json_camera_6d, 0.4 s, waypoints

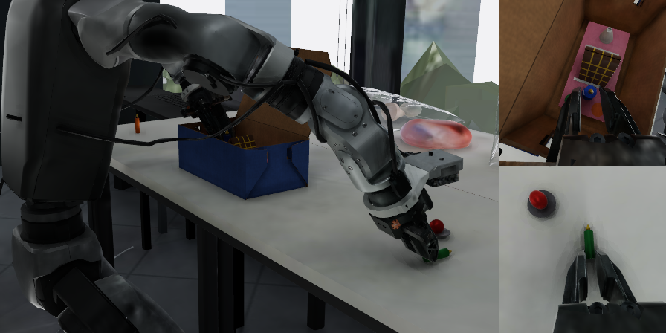R 214 104 785, 51 71 48, 44 26 -86, 11. L -42 -49 1149, 50 86 -14, -60 22 -77, 23. Camera 326, 0 -96 -27
{"right": {"position": [0.214, 0.104, 0.785], "rotation": [0.735, -0.652, 0.184, 0.444, 0.258, -0.858], "gripper": 0.011}, "left": {"position": [-0.042, -0.049, 1.149], "rotation": [0.632, -0.467, -0.618, -0.596, 0.218, -0.773], "gripper": 0.023}}

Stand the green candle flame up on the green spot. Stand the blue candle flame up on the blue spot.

{"right": {"position": [0.138, 0.027, 0.855], "rotation": [0.518, -0.849, 0.106, 0.704, 0.353, -0.617], "gripper": 0.000}, "left": {"position": [-0.065, -0.155, 1.113], "rotation": [0.575, -0.532, -0.621, -0.666, 0.136, -0.733], "gripper": 0.022}}
